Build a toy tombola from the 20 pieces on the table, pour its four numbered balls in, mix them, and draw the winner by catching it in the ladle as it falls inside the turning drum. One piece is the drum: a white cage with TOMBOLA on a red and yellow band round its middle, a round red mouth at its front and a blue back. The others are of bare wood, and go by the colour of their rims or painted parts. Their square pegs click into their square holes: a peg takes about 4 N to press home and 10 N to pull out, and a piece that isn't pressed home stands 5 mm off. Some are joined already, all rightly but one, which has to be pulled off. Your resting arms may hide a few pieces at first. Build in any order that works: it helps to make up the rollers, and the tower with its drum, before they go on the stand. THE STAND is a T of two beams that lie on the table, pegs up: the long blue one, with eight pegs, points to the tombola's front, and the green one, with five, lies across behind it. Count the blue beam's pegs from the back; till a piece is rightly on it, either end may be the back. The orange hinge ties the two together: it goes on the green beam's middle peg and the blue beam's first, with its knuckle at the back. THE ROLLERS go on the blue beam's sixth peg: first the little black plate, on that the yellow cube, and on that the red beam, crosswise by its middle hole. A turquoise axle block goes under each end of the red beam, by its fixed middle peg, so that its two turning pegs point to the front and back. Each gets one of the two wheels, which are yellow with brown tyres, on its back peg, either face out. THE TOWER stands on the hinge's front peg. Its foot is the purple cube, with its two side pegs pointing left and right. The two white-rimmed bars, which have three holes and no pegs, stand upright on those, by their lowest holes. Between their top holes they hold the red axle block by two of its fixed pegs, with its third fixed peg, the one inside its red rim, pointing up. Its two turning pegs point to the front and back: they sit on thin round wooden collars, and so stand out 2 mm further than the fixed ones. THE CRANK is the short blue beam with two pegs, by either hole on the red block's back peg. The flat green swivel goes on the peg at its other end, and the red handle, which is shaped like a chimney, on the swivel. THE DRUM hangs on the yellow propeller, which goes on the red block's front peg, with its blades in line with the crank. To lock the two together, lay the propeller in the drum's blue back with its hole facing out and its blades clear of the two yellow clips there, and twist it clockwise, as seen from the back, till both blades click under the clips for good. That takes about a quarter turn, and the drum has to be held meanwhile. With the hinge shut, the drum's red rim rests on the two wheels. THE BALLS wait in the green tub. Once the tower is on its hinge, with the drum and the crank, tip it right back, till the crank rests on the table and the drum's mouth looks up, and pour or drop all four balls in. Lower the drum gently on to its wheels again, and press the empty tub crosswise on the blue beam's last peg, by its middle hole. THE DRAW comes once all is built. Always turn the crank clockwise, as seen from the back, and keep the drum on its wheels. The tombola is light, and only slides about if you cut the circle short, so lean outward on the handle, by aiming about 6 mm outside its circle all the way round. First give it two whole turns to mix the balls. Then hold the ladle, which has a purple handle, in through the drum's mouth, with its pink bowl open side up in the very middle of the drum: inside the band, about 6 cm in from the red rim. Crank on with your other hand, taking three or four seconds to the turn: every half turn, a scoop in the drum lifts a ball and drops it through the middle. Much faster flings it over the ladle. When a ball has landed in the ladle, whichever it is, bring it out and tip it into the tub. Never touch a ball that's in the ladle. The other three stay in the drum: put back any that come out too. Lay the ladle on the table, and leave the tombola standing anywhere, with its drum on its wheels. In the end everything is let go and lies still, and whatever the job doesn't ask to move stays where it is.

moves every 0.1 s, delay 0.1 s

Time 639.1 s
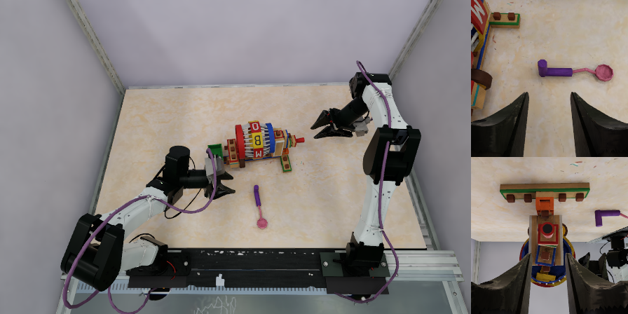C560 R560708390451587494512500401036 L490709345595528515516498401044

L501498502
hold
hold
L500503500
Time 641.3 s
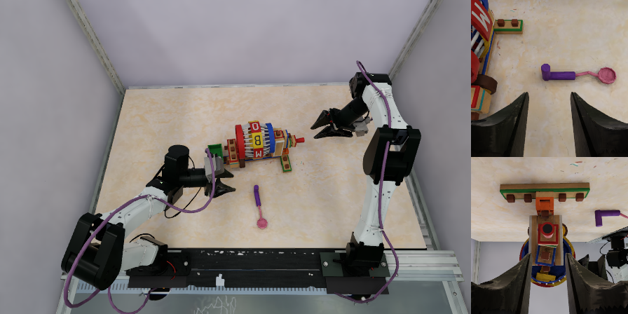C560 R560708390451587494512500401036 L490708346595526515515501401044

done
